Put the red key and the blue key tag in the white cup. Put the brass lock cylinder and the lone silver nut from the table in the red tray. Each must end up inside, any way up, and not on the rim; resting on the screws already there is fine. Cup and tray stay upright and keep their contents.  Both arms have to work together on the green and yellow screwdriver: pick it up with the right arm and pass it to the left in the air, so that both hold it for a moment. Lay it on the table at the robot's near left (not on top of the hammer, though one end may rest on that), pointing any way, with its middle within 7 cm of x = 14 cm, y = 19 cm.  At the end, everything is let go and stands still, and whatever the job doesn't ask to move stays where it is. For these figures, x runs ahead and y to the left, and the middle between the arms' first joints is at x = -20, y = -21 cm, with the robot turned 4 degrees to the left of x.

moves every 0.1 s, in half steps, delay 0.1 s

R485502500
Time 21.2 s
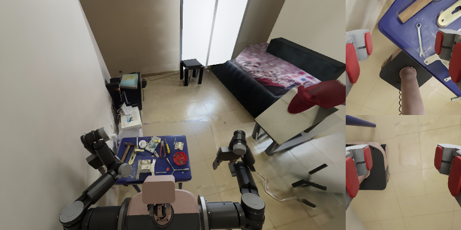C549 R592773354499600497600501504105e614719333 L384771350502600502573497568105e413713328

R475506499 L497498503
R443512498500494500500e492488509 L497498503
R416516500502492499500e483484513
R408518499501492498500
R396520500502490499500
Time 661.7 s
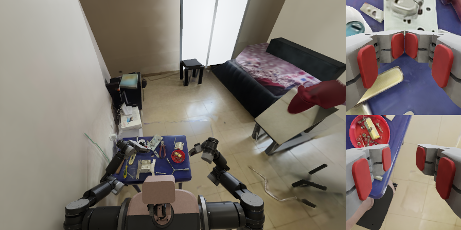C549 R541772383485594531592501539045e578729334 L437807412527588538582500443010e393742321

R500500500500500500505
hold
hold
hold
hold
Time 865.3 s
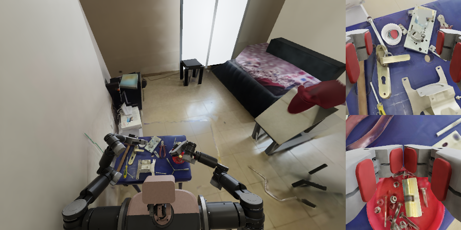C549 R496804403466587535571500570009e578733333 L425765407515587547596499470106e391725330

R503502497
R503502497
R505500494
R505500494
R503502497
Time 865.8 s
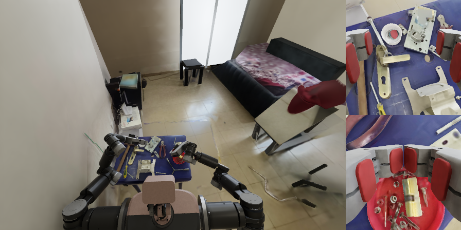C549 R497804402466587535571500570009e578733333 L425765407515587547596499470106e391725330

R503502497
R503502497
hold
hold
hold
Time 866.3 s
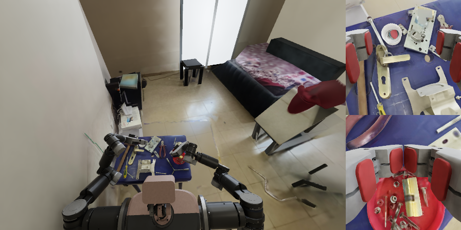C549 R497804402465587535571500570009e579734333 L425765407515587547596499470106e391725330

hold
R504500499
R505500496
R503502497
R503502497
R503502495
R503502495
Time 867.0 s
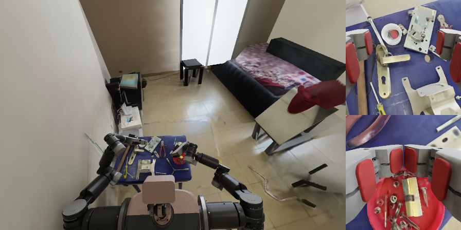C549 R498804401465587535571500570009e580734332 L425765407515587547596499470106e391725330

R503502497
R503500497
R503500497
hold
hold
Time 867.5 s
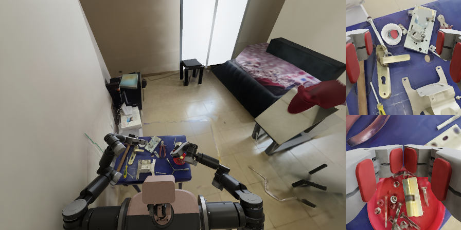C549 R498804401466587535571500570009e580734332 L425765407515587547596499470106e391725330

hold
R495494506
R489486512
R489462512
R494440508
R495442506
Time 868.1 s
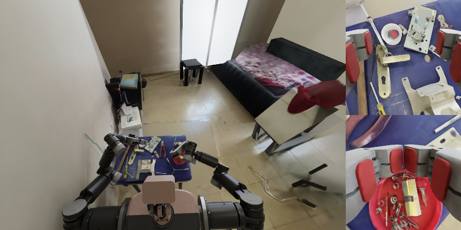C549 R498800402467588534572501569009e578731334 L425765407515587547596499470106e391725330

R495454506
R497478503
R498492501
hold
hold
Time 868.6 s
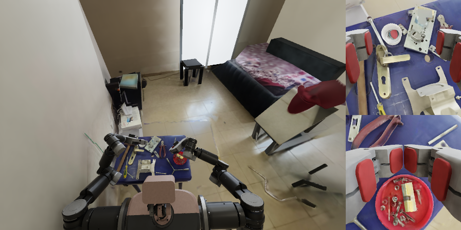C549 R497792403466588534572500570009e576725336 L425765407515587547596499470106e391725330

R505486494498504499540
R509470489497506497540
R513438481495512497540
R521416473493516496540
R520406471494516494540
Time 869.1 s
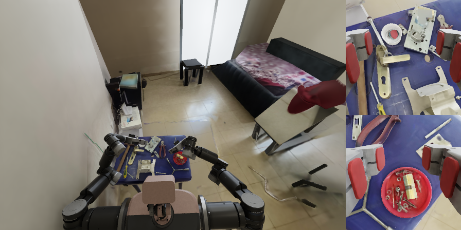C549 R501782398472590532578501563084e573719337 L425765407515587547596499470106e391725330

R521406473494518494523
R514430479495512497507
R509452487498508499500
R505478494
R500492500
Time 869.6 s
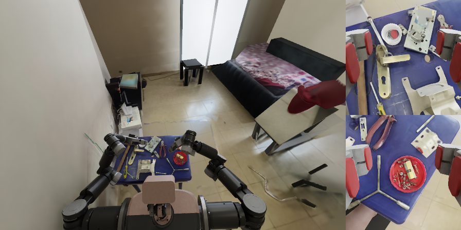C549 R505766394479592532584500555106e568708338 L425765407515587547596499470106e391725330

hold
hold
hold
hold
hold
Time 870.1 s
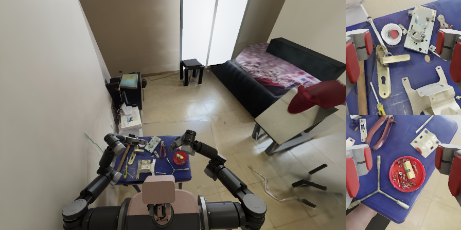C549 R504766394479592532584501555106e568707338 L425765407515587547596499470106e391725330

hold
hold
hold
hold
hold
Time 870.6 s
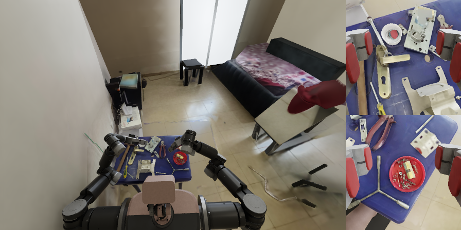C549 R504766394479592532584501555106e568707338 L425765407515587547596499470106e391725330

hold
hold
hold
hold
hold
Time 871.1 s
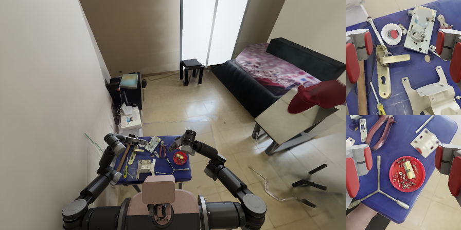C549 R504766394479592532584501555106e568707338 L425765407515587547596499470106e391725330

done
